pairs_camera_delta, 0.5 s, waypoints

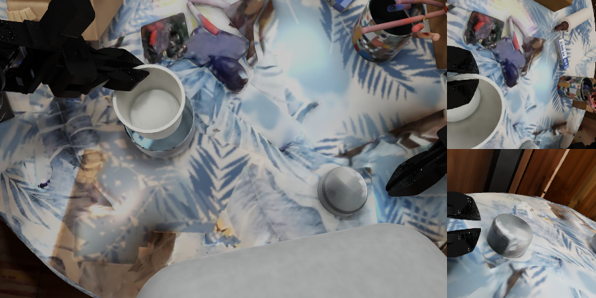R 310 73 843, -75 57 34, 5 -46 89, 11. L -137 -130 773, 64 -6 77, 40 87 -27, 6. Camera 894, 0 -22 -98

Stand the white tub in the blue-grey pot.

R: grip=-1 | L: position x=+0 y=+7 z=+35 rotation rx=-1.0 ry=+1.2 rz=-0.5 grip=-6
